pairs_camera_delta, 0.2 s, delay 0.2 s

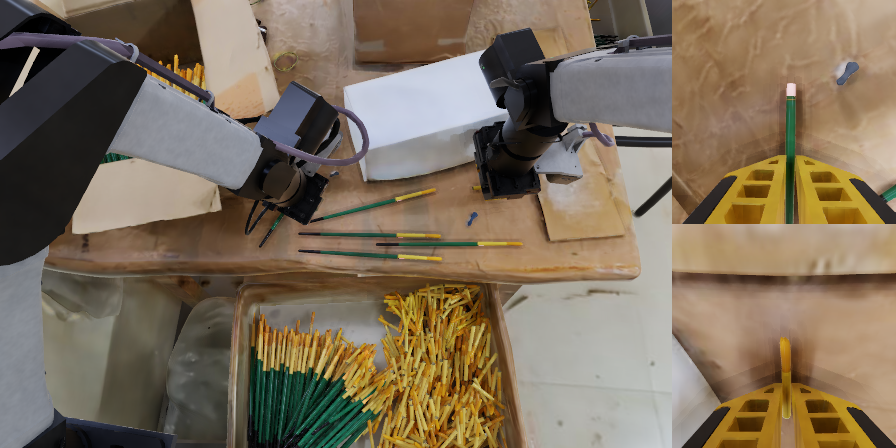R 219 -57 710, 0 32 95, 11 94 -32, 4. L -58 -47 723, 9 4 100, 86 50 -10, 5. Camera 651, -7 -41 -91

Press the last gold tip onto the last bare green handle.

R: position x=+0 y=+3 z=+10 rotation rx=-1.1 ry=-0.1 rz=+0.1 grip=-4 | L: position x=-5 y=+9 z=+10 rotation rx=-1.6 ry=-1.1 rz=+0.6 grip=-5
